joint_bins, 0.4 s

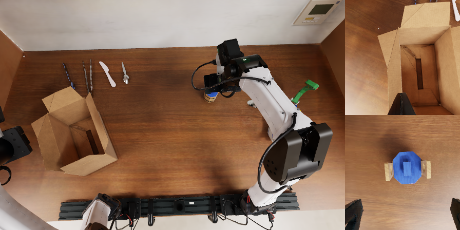R joints 13 110 95 -57 2 8, 431 -162 152, 30 3 -95, 6 -100 -1, 85. L joints 50 67 90 -79 16 23, 200 418 325, 53 22 -82, 39 -92 0, 0. Camera 67 31 793, 36 -2 -93, -3 -100 0

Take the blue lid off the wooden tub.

125 142 127 143 126 121 232 128 128 128 128 128 128 0
